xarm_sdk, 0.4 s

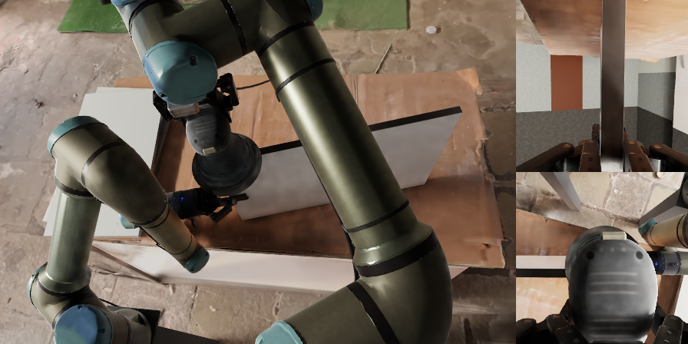R 388 40 488, 0 -1 -100, -25 97 -1, 75. L 373 37 174, 26 -97 0, 97 26 0, 20. Camera -9 -195 1073, 43 19 -88, 11 -98 -16
right.set_servo_cartesian([387.6, 39.8, 488.1, -179.5, 0.1, -165.6])
right.set_gripper_position(726)
left.set_servo_cartesian([373.3, 37.3, 174.4, 130.8, 90.0, 55.7])
left.set_gripper_position(191)

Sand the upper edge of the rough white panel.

right.set_servo_cartesian([396.1, 6.5, 489.7, -179.6, 0.3, -165.6])
right.set_gripper_position(338)
left.set_gripper_position(0)
